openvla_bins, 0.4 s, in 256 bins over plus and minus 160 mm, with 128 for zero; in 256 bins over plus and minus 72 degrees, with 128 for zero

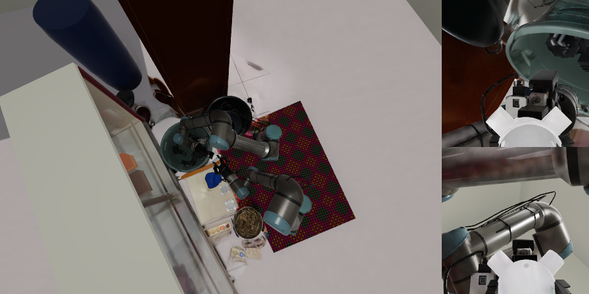R -49 75 1090, 74 38 -55, -57 -8 -82, 51. L -37 84 1080, -57 -67 47, -59 74 34, 51. Camera 1459, -1 -22 -98

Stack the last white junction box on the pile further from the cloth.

128 128 128 128 128 128 221 128 128 128 128 128 128 33
